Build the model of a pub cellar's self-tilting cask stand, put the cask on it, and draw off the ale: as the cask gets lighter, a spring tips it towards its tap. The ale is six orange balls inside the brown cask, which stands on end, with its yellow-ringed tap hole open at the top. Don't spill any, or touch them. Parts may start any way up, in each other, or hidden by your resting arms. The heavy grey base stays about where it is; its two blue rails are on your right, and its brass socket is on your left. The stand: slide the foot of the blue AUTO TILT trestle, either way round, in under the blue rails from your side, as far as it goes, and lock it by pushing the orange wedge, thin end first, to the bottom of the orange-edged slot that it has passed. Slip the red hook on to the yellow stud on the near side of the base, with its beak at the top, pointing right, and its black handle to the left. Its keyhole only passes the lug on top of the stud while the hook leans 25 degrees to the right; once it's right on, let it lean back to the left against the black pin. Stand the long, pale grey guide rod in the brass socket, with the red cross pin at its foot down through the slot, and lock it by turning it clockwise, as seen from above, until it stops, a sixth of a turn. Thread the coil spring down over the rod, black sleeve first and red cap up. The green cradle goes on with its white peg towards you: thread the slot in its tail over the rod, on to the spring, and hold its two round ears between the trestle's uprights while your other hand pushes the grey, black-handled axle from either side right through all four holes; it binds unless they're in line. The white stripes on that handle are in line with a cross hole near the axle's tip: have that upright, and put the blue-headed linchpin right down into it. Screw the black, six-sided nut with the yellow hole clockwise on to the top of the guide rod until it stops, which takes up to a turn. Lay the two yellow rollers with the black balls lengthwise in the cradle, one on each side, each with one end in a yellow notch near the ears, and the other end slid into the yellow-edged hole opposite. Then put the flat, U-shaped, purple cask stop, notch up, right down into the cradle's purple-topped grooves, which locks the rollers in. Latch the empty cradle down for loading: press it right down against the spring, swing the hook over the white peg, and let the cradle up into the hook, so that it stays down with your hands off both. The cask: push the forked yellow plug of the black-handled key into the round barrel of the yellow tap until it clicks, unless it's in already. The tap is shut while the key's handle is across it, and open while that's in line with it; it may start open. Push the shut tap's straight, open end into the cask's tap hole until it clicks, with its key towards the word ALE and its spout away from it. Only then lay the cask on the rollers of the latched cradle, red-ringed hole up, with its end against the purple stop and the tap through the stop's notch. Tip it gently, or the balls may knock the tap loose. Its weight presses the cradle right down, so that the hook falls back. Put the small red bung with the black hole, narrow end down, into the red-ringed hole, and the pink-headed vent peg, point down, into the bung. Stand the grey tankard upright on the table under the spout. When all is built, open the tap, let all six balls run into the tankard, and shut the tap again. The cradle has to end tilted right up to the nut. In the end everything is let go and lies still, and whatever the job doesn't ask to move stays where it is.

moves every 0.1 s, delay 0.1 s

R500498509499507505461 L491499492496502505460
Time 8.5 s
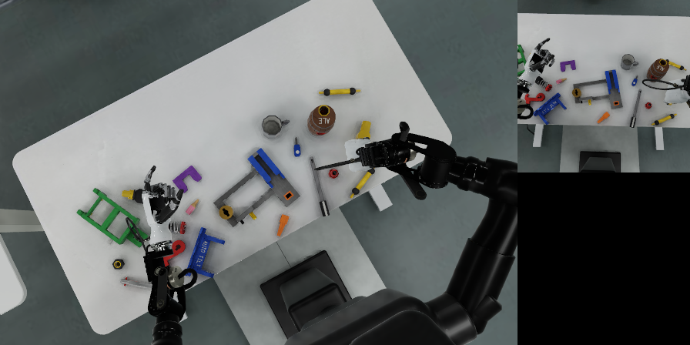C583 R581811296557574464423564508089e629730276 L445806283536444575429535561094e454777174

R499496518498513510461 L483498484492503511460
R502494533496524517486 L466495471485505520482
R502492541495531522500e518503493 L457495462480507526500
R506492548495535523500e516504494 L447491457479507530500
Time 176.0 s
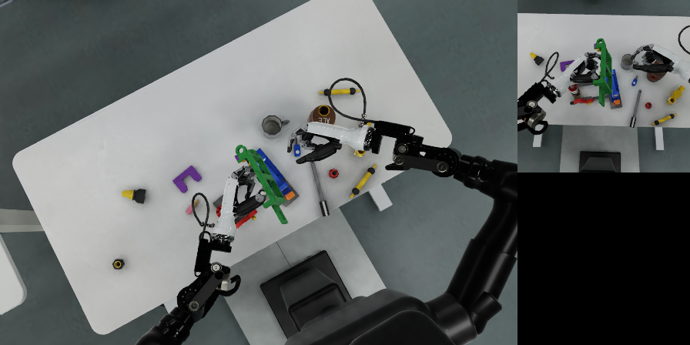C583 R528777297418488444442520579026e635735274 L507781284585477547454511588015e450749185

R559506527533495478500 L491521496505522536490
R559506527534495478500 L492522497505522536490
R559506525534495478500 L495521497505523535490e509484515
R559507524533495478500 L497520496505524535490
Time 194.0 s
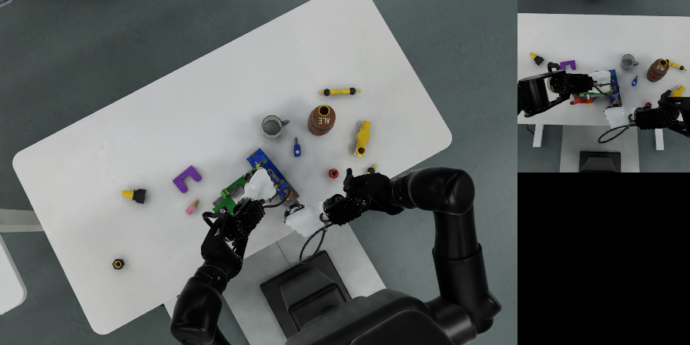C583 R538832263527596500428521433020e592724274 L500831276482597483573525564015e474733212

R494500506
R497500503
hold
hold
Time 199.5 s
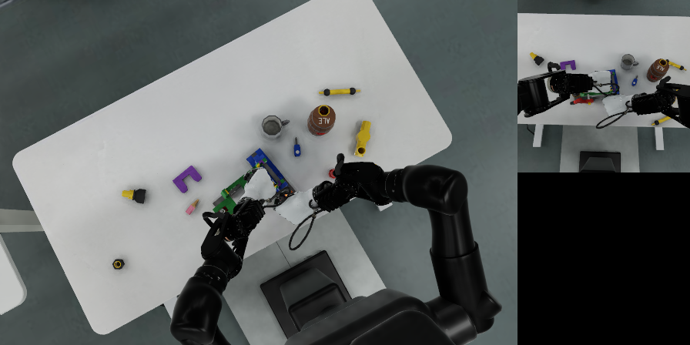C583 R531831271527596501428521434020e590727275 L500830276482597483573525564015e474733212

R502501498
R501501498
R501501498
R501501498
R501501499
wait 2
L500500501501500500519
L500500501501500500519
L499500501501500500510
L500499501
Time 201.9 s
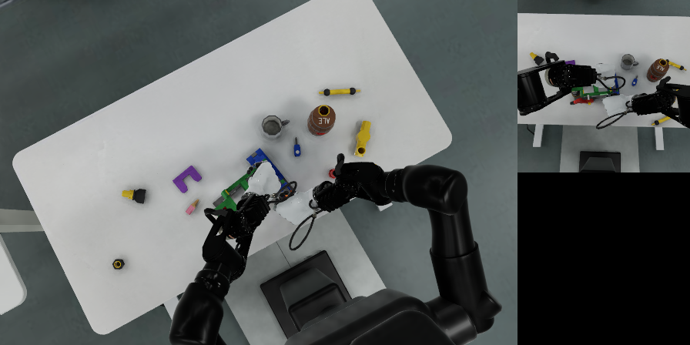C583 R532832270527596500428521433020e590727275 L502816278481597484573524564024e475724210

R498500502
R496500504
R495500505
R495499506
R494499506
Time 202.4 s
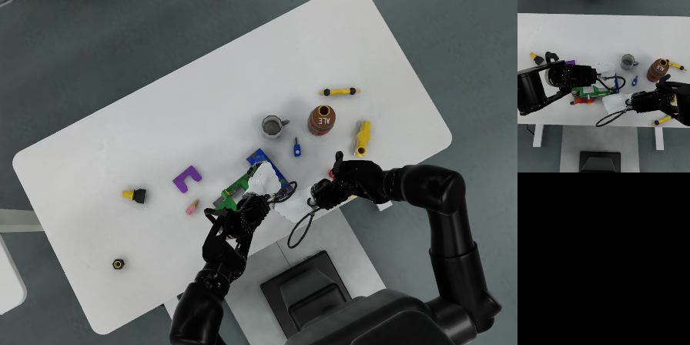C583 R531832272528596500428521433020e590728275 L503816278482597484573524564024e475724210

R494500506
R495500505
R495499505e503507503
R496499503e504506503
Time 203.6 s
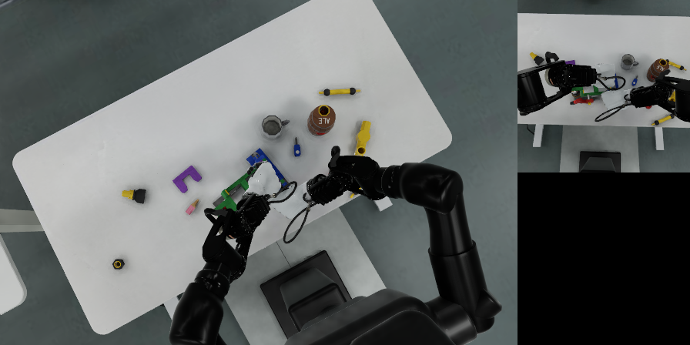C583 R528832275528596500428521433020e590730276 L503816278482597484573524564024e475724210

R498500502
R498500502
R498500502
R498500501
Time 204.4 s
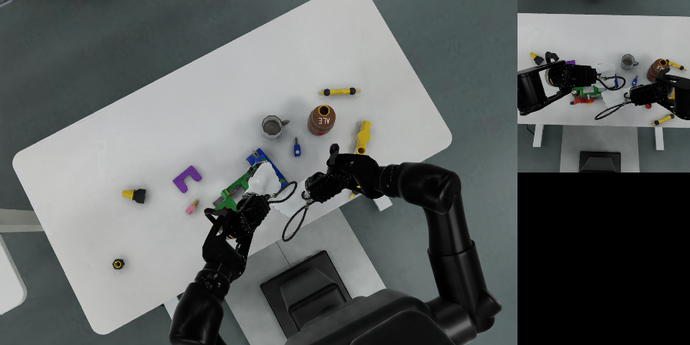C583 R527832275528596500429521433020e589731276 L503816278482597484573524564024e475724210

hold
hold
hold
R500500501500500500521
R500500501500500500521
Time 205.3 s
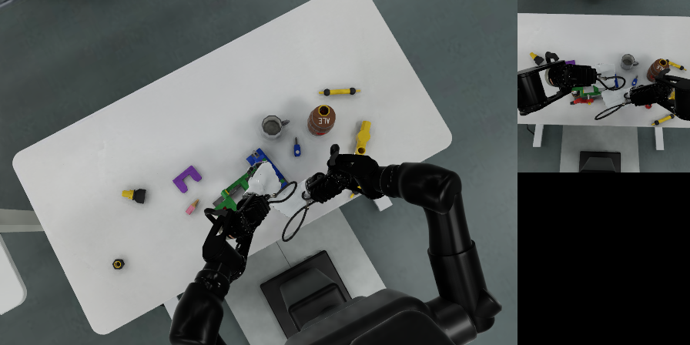C583 R527832275527596500428520433030e590730275 L503816278482597484573524564024e475724210

hold
R503491494
R506481487
R506476486
R504476488
R502486494
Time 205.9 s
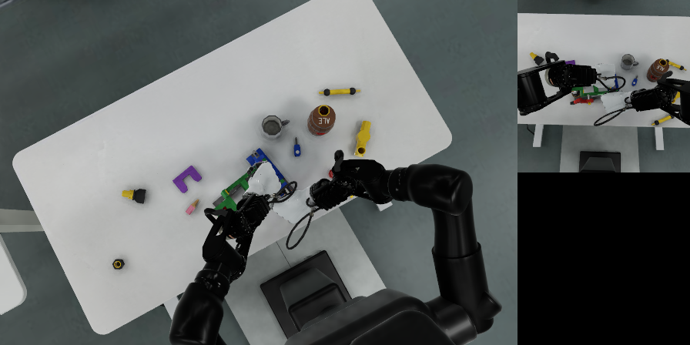C583 R530825270528596500429521433030e592725275 L503816278482597484573524564024e475724210

R500494499
hold
hold
hold
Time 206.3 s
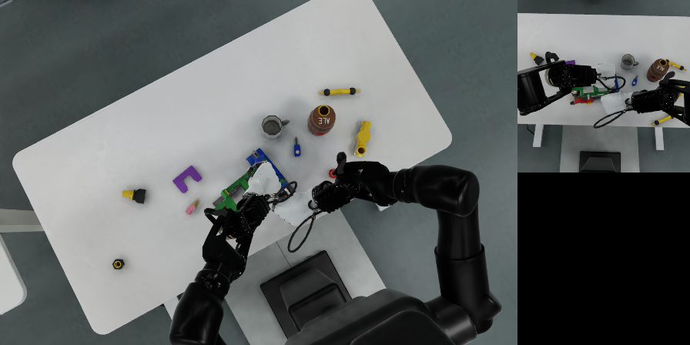C583 R530823270527596500428521433030e594722274 L503816278482597484573524564024e475724209

hold
R509492500499508502500 L496492490499493496519
R519483501499516505500 L493484481499486491519
R531471520498528509500 L474482478500475485510
R537461536497537511500 L459486476500466481500
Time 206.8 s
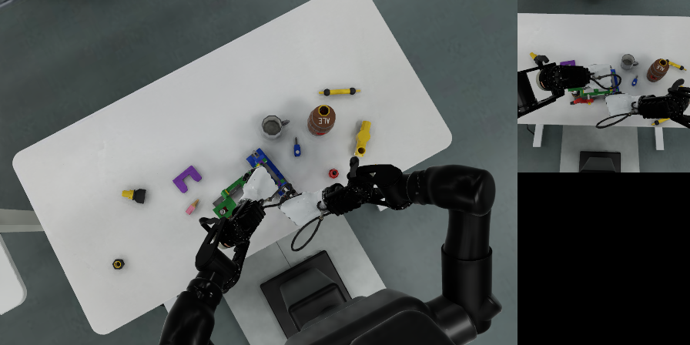C583 R536819271523597494417516446030e603719273 L501812273494598481565518574039e469722204

R541459546498538512500 L442497476499462482500
R543461547498536512500 L435506476499462483500
R546464548497535512500 L432512475499464485500
R547465547497534512500 L432515473498467487500
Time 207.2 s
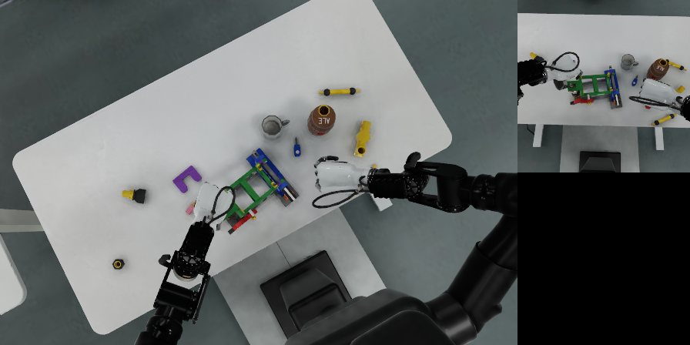C583 R553804288502599483400501496030e631714267 L478811264529595487521507597040e454724186

R550469546496533512500 L434518471498470490500
R552471545496533513500 L433519470498471492500
R547475546496531512500 L436520467498472493500
R540479544496527511500 L437520466498473494500
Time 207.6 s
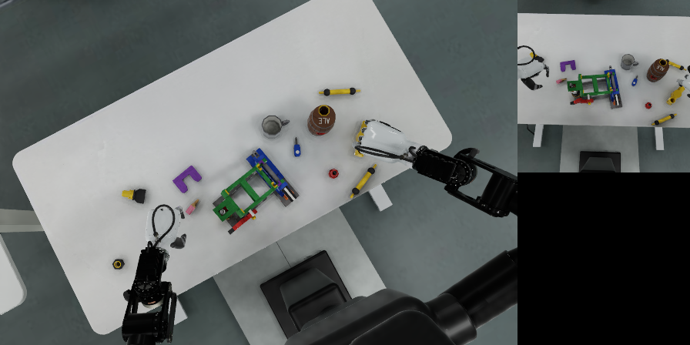C583 R574793307478596481410488543030e653720256 L452818252546589501479509597040e447729172

R527487535497518507500 L438521463498474495500
R515493527499511504500 L439521462498475496500
R506497513500505502500 L440522461498476497500
R502500503 L441522462498476498500
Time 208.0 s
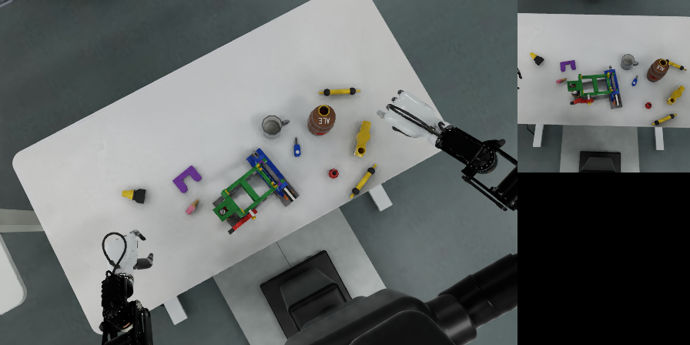C583 R584788320465592485425482564030e657723252 L427826238549585518446514583040e445734164

L445524467498479498500
L449526474498482499500
L465522483498487499500
L478516490498492499500
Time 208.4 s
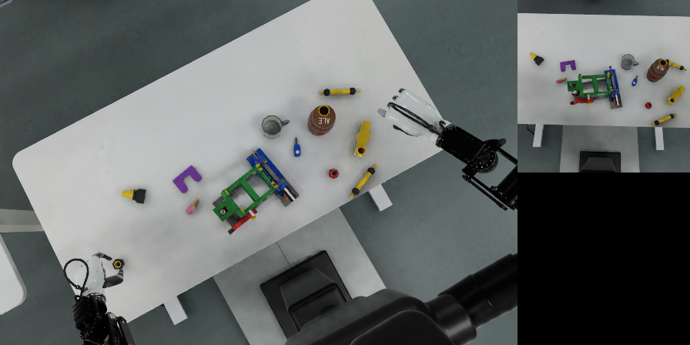C583 R584788321465592485425482564030e657723252 L405836226544584530425517563040e444740164

L490507496499496500500
L497502498
hold
hold
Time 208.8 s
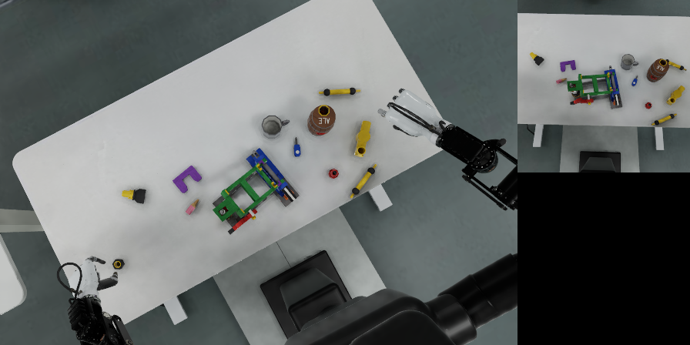C583 R584788320465592485425482564030e657723252 L401839224543585531422518559040e444743166

hold
L502509501
L504517502
L506521502
L505520503
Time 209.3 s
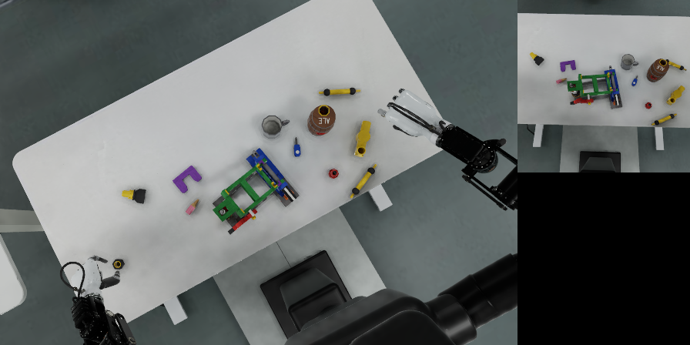C583 R584788320465592485425482564030e657723252 L402843225543585531421518559040e444746167

L505517503
L505515502
L502508501500500500460
L501503500500500500460
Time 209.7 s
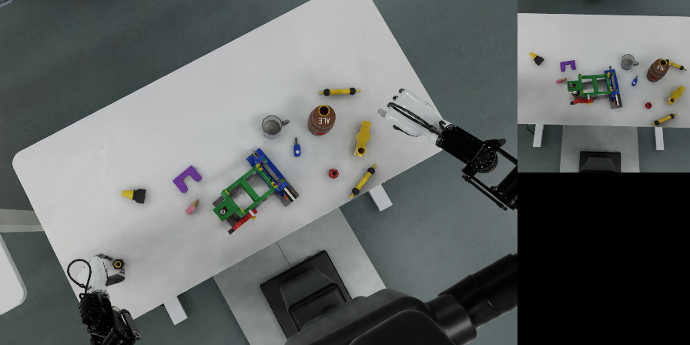C583 R584788320465592485425482564030e657723252 L403849225543585531421518559034e445750169

L500500500500500500477
L500500500500500500477
L500500500500500500477
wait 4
L500486500
L500472500
L497468500
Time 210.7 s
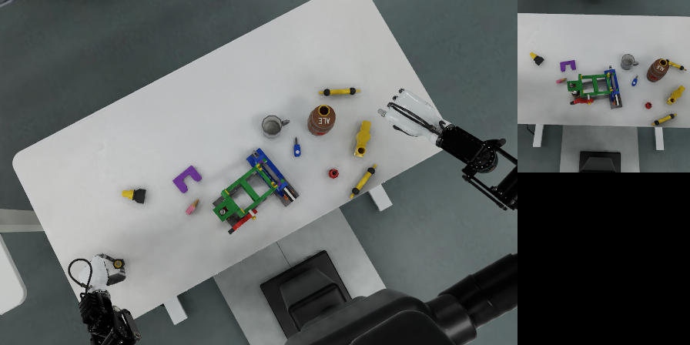C583 R584788320465592485425482564030e657723252 L404846226543585531422518559028e445748169

L498472499
L499484499
L499494499
L500500498
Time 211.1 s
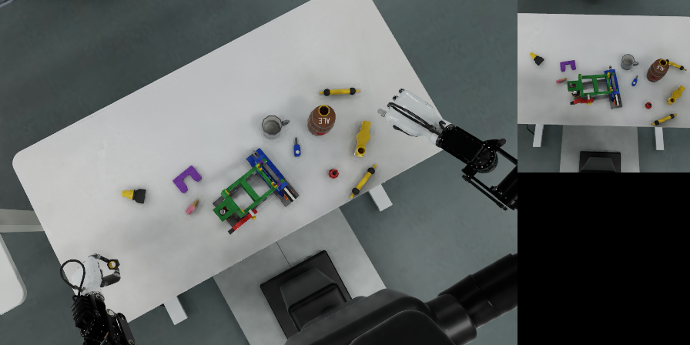C583 R584788320465592485425482564030e657723252 L404837226543585532421518559028e444741165

L499500498
L499500498
L499500498
hold
hold
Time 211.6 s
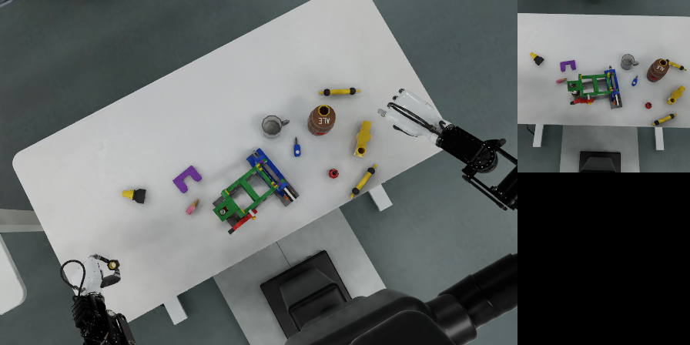C583 R584788320465592485425482564031e657723252 L404837226543585532421518559028e444741165

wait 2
L511496505500502500490
L522491510
L539482520501505499490
L551477526501507499490
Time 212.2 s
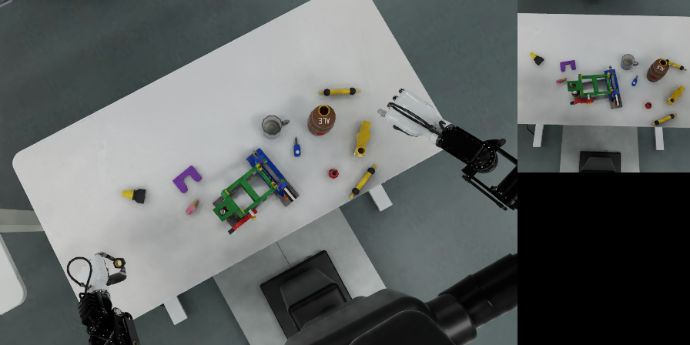C583 R584788320465592485425482564031e657723252 L410834228544585530423519561028e445738164

L557474531501507499490
L558473531501507499490
L559473531502508500490
L561474531502508499490
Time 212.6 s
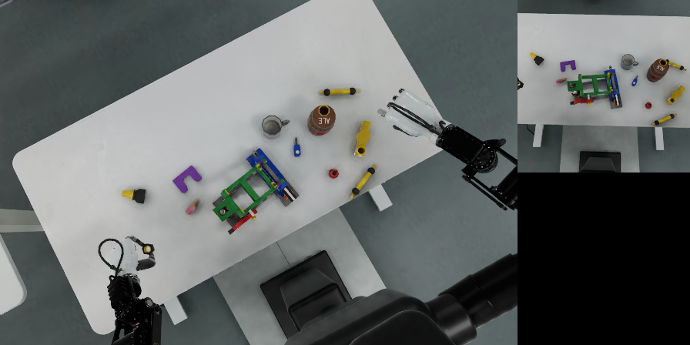C583 R584788320465592485425482564031e657723252 L433825240547585525429519568028e446731164

L561474531501508499490
L560474531501508500490
L561474531501508499490
L562474531500508499490
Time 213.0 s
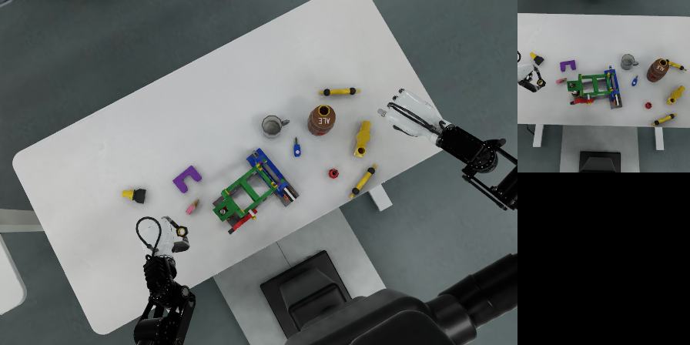C583 R584788320465592485425482564031e657723252 L460813253550584521437519575028e449726174

L556477528501507500490e520480536
L551480525501507500490e523478533
L531495515500505500490
L515508508
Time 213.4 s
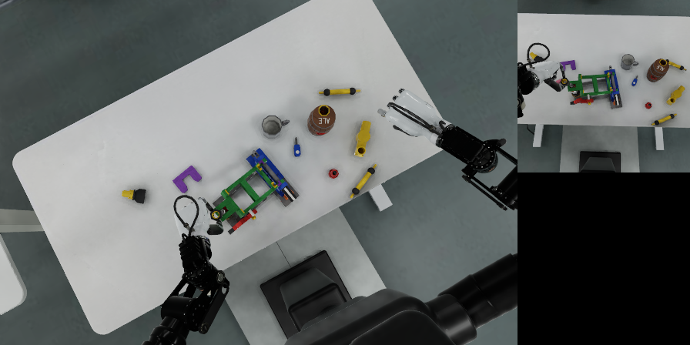C583 R584788320465592485425482564031e657723252 L478806262552583517443519580028e455720184

L506509502e507497510
L503503501e506494506
L501499502
L501500502
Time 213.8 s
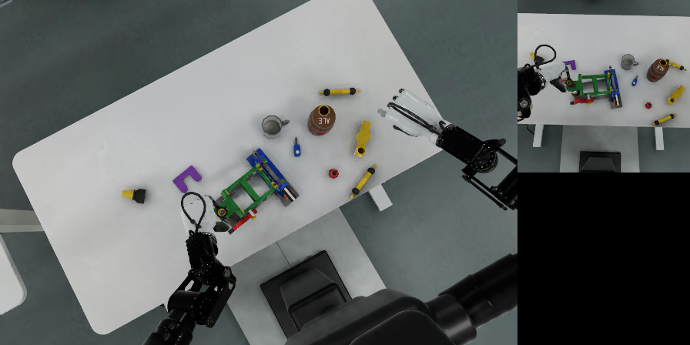C583 R584788320465592485425482564031e657723252 L480808263552584517444519580028e457719188

hold
hold
hold
hold
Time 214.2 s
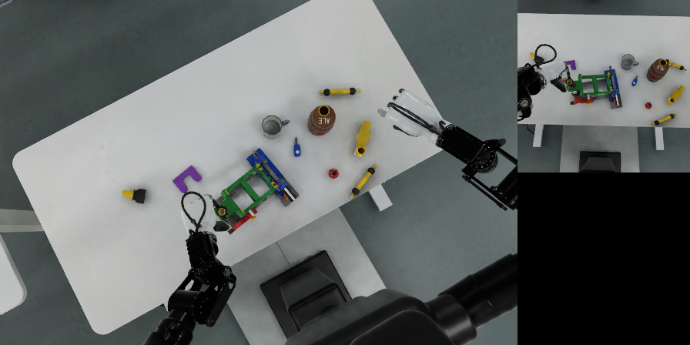C583 R584788320465592485425482564031e657723252 L480808264553583517444519581028e457719188

hold
L499502500
L498504500500501498490
L499503500
L498501500e504495502
Le505494503
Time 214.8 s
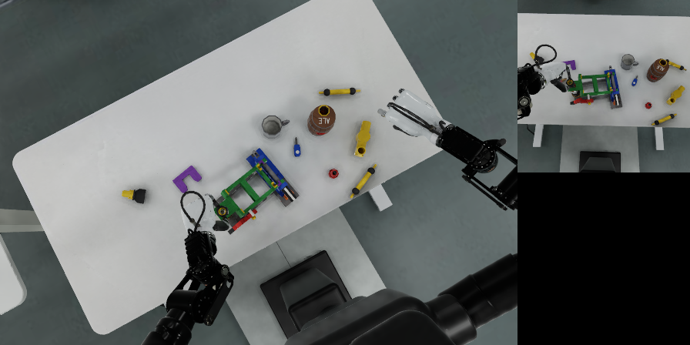C583 R584788320465592485425482564031e657723252 L480809264554582516445520581028e457720188

hold
hold
L499499501
L498499501500499501490
Le506493504
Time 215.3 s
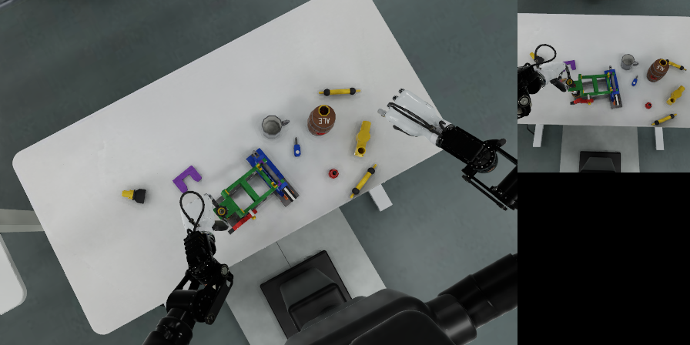C583 R584788320465592485425482564031e657723252 L480809264554583517445520581028e458718189

Le506494503
hold
hold
hold
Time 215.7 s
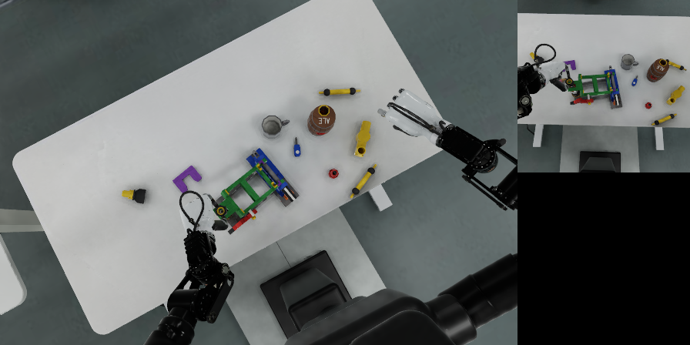C583 R584788320465592485425482564031e657723252 L479809264553583517444520581028e459717190

L501501499
L502501499
hold
Le504495502
Le504495502
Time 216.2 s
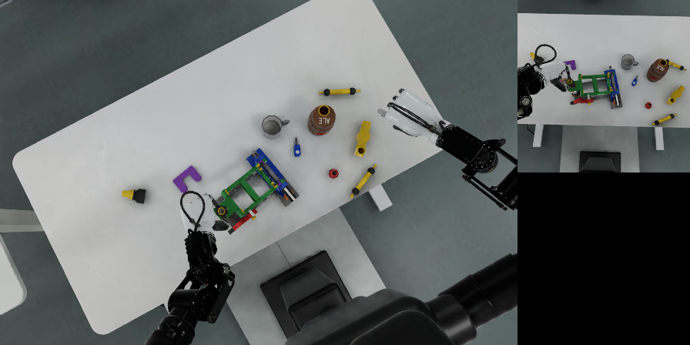C583 R584788320465592485425482564031e657723252 L480809264554583517444520581028e460717190

hold
hold
L500502500
L499503500
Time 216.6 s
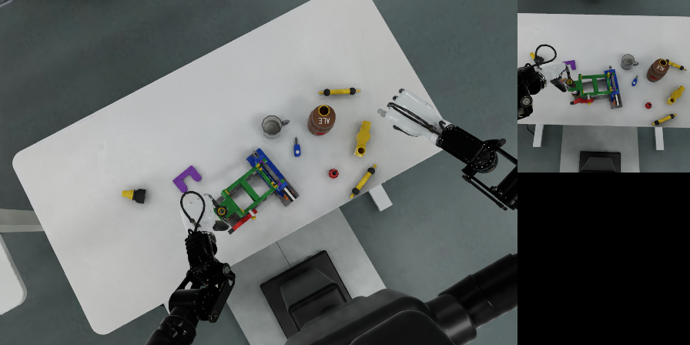C583 R584788320465592485425482564031e657723252 L480809264553583517444519581028e461716190

L499504499
L499504500e507495505
L500504500e509494506
L499503501
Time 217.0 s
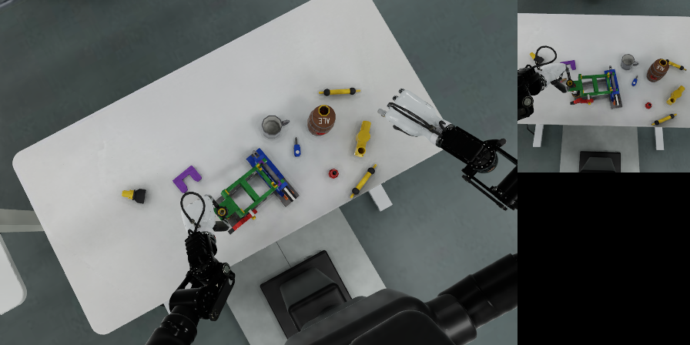C583 R584788320465592485425482564031e657723252 L480811264554583517444520581028e461716191

L499504501
L499505500
L499505500
L499505500e506497505
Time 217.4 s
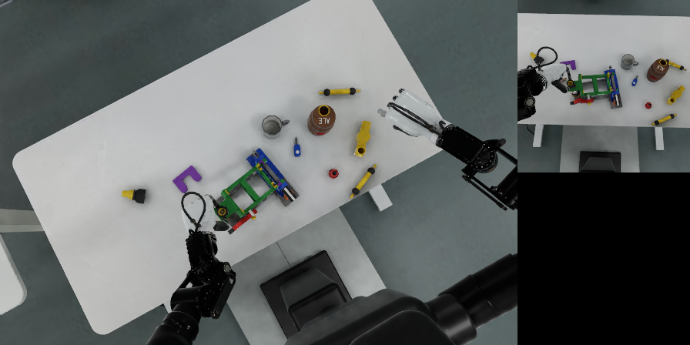C583 R584788320465592485425482564031e657723252 L480812264554583517444520581028e462716193

L499505501e507497506
L499504501
L499505500
L500500500
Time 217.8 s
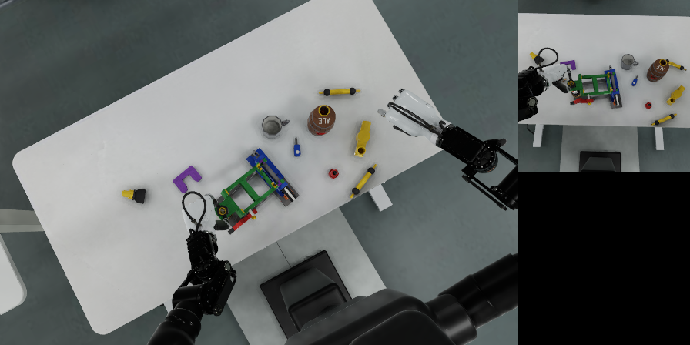C583 R584788320465592485425482564031e657723252 L480814264554583517444519581028e464716194

L500500500500500500490
L499499502
hold
hold
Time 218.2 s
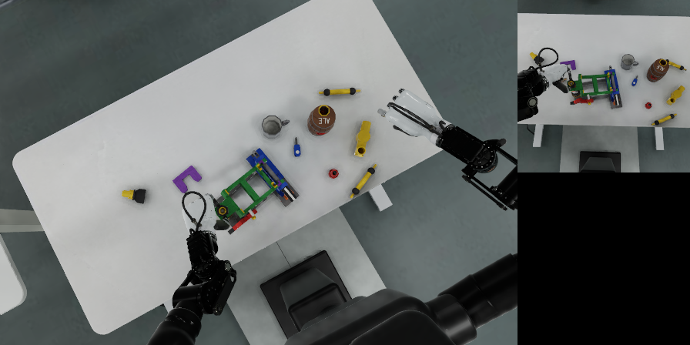C583 R584788320465592485425482564031e657723252 L480814264554583517444519581028e464716194

L500498501
L501497501
L500497501
hold
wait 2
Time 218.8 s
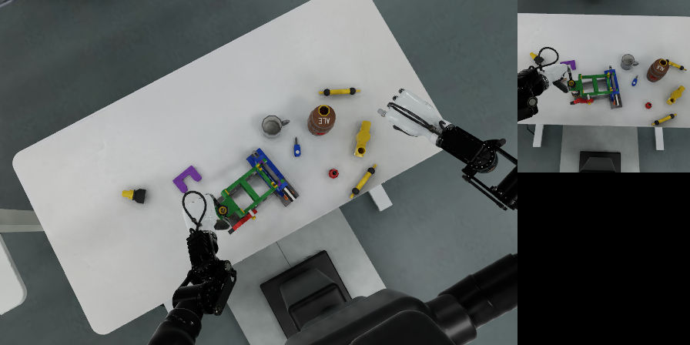C583 R584788320465592485425482564031e657723252 L480813265554583517445519581028e464715194

L500501500499500500490
L500503500
L500504500
L500504500
L500500500
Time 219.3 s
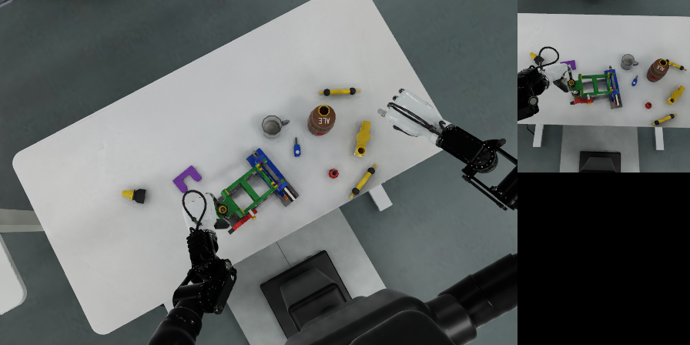C583 R584788320465592485425482564031e657723252 L480813265553583517444519581028e464715195

L500500500
L500499500
hold
hold
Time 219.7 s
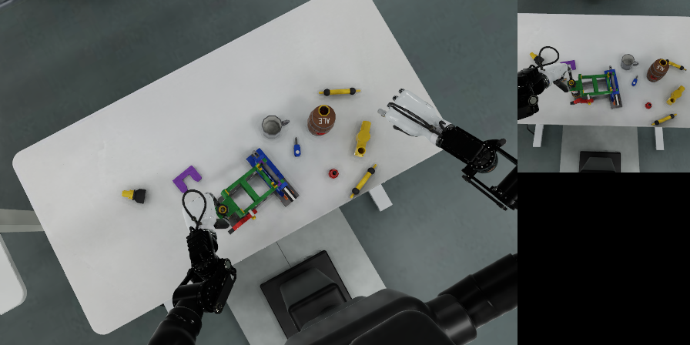C583 R584788320465592485425482564031e657723252 L480813265554583517445520581028e464715195

L500499500
L501497499
L501498499
hold
hold
